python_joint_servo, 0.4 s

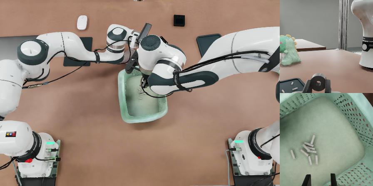R joints 48 20 11 -118 -7 138 3, 307 -25 117, 2 -1 -100, 87 -49 2, 30. L joints 1 93 -70 -74 -22 135 117, 464 -145 147, -41 -91 0, -91 41 0, 21. Camera -94 18 1035, 35 0 -94, -1 -100 -1
right.servo_j([0.843, 0.341, 0.187, -2.067, -0.127, 2.405, 0.057])
right.gripper.move(0.030)
left.servo_j([0.020, 1.620, -1.230, -1.293, -0.386, 2.348, 2.042])
left.gripper.move(0.021)

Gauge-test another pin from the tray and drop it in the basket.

right.servo_j([0.659, 0.054, 0.140, -2.344, -0.014, 2.397, -0.319])
left.servo_j([0.019, 1.620, -1.230, -1.290, -0.386, 2.350, 2.042])
left.gripper.move(0.000)
